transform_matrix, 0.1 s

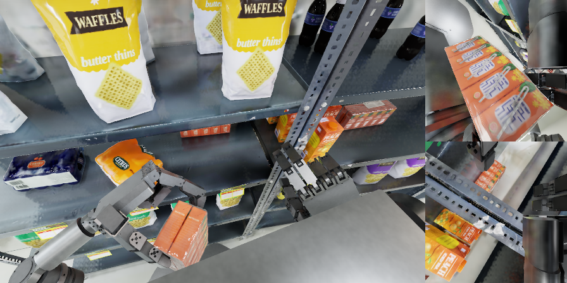R 262 -357 189, 94 -9 -33, -30 24 -92, 96, tips -104 -26 157, -160 -127 151, -139 -150 153, -51 -80 43, -35 -101 41. L 196 -4 250, -63 -48 -62, 73 -64 -24, 70, tips -104 9 160, -144 126 138, -110 134 145, -47 83 41, -29 104 41. Base. Head -20 50. Camera 32 -23 706, 61 -23 -76, -34 -94 1
right matrix: -0.165 -0.304 0.938 0.262 -0.967 0.235 -0.094 -0.357 -0.192 -0.923 -0.333 0.189; gripper: 0.096; thumb: -0.104 -0.026 0.157; index: -0.160 -0.127 0.151; middle: -0.139 -0.150 0.153; ring: -0.051 -0.080 0.043; little: -0.035 -0.101 0.041
left matrix: 0.278 0.727 -0.628 0.196 0.600 -0.642 -0.477 -0.004 -0.750 -0.244 -0.615 0.250; gripper: 0.070; thumb: -0.104 0.009 0.160; index: -0.144 0.126 0.138; middle: -0.110 0.134 0.145; ring: -0.047 0.083 0.041; little: -0.029 0.104 0.041
base: 0.000 0.000 0.000
head: -0.347 0.873

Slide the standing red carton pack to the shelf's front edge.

right matrix: -0.167 -0.305 0.938 0.262 -0.967 0.236 -0.095 -0.357 -0.192 -0.923 -0.335 0.188; gripper: 0.094; thumb: -0.104 -0.025 0.157
left matrix: 0.278 0.728 -0.627 0.196 0.602 -0.640 -0.477 -0.004 -0.748 -0.245 -0.616 0.249; gripper: 0.045; index: -0.145 0.127 0.138; middle: -0.111 0.135 0.145; ring: -0.047 0.083 0.040; little: -0.029 0.104 0.040
base: 0.002 0.010 0.013
